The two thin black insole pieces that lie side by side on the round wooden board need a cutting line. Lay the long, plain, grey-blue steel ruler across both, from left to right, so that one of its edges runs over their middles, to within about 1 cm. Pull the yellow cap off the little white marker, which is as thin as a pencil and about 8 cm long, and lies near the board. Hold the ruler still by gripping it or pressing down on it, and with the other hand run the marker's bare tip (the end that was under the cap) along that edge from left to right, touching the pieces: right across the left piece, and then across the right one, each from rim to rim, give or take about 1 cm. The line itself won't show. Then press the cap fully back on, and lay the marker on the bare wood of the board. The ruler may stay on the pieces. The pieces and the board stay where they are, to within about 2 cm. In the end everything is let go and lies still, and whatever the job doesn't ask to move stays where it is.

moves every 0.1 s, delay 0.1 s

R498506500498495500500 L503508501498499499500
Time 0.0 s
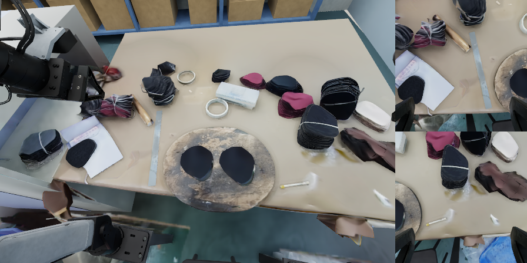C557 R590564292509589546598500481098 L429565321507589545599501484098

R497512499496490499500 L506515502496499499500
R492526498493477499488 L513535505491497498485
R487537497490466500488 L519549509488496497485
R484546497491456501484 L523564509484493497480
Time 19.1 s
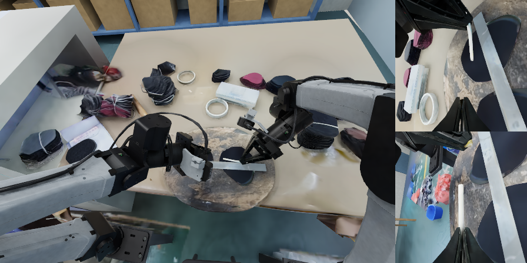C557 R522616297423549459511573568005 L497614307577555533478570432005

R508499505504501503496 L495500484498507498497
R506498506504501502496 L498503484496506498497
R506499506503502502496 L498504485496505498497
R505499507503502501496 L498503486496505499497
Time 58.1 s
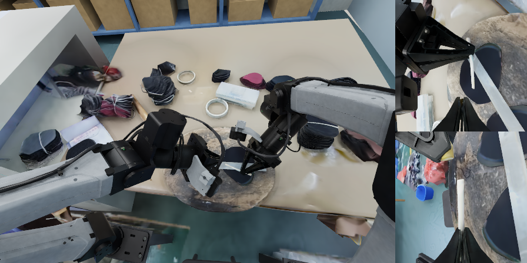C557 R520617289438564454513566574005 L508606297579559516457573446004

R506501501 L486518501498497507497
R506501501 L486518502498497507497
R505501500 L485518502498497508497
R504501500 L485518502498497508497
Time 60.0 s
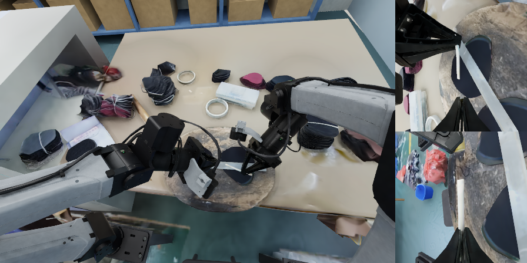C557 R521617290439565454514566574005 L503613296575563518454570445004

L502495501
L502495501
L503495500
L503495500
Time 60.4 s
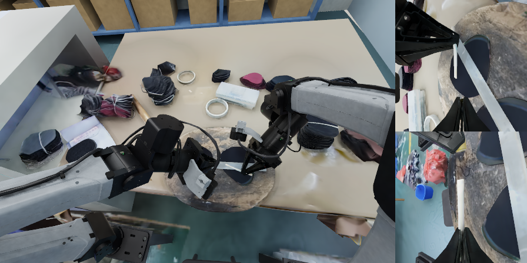C557 R521617290439565454514566574005 L503613296575563518455570444004

L502496501
L501497501
L501498500
L501498500
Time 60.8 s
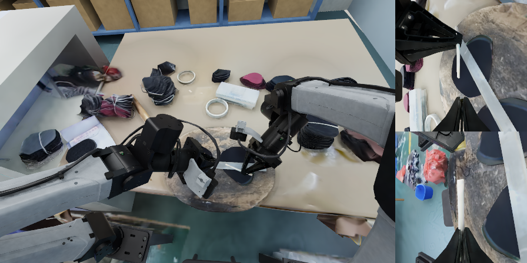C557 R521617289439565454514566574005 L503612297576562519456570444004

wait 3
L501498499
L502497498
L502498499
L502499499
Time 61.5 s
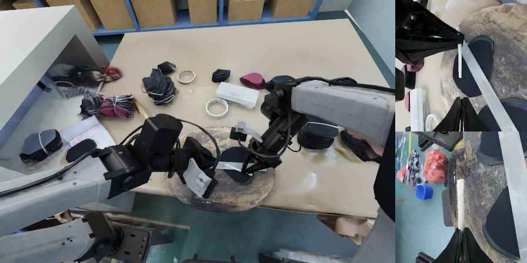C557 R521617289439565454514566574005 L503612297576562519457570443004

L502499498
L502499498
L502499498
L501499499
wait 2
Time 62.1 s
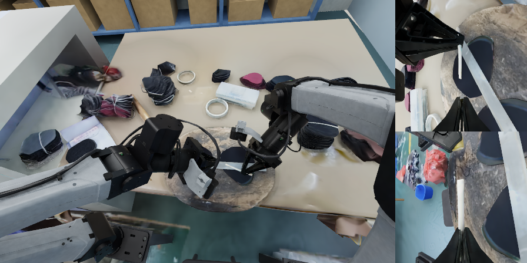C557 R521617289439565454514566574005 L504612296576562519457570444004

L504499499
L507499498
L508500498
L509500500
L507500501
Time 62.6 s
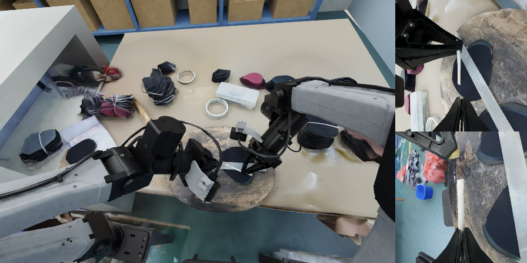C557 R521617289439565454514566574005 L505612295576562519456571444004

L506501501
L505500501
L505499501
L505499501
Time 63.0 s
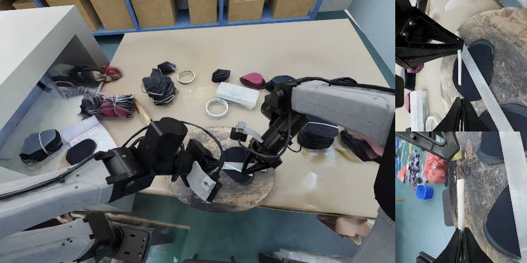C557 R521617289439565454514566574005 L505612295576562520457570444004

L505499501
L504499500
L502499500
hold
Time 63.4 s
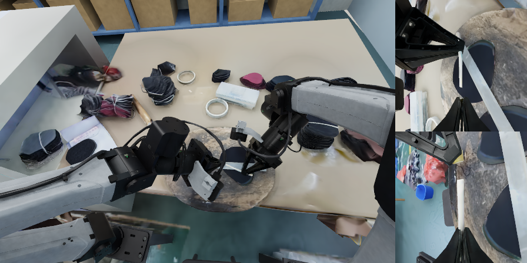C557 R521617289439565454514566574005 L506612295576562520457570444004

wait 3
R497499501 L503499498
R494497502500501502497 L505499496500502499497
R491495504501501504497 L507499493499503499497
R488493505501502505497 L508498490498504498497
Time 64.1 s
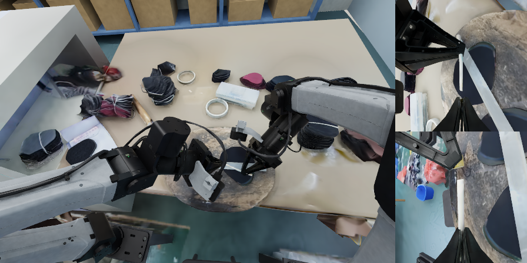C557 R521617289438564454514566574005 L507612295576562519456570444004

R484490508502502508497 L510497486498506497497
R480486509503503510497 L512495482497508496497
R476482511503504512497 L514494478496511495497
R471478512504504515497 L516493473495513494497
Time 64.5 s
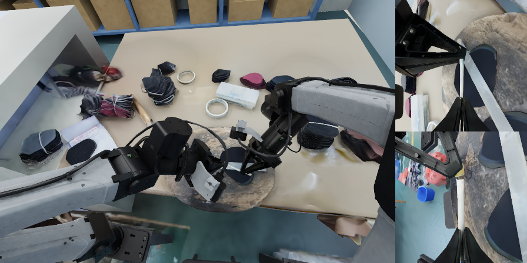C557 R520616289437563454513566574005 L508612295577562519457571444004

R472478512503504515497 L516493473495513494497
R472478511503504515497 L515492473495513494497
R479484508502503510497 L511495480496509496497
R486490505501502506497 L507497487497505498497
R495496502500500501497 L502500495499501500497
R503502498499499496497 L497502503500497502497
R505504498499499495497 L496502504501496502497
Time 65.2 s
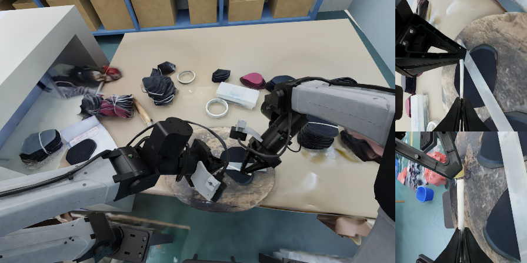C557 R521617290438564454514566574005 L508612295576562519457571444004

R506505498499498494497 L495502506501496502497
R500501500499499497497 L498501501500498501497
R494498502500500501497 L501499496499501500497
R495498503 L501499497
R495498502 L501499497
R495498502 L501499497
R495498502 L501499497
R495498502 L501499497
R495498502 L501499497
R495498502 L501499497
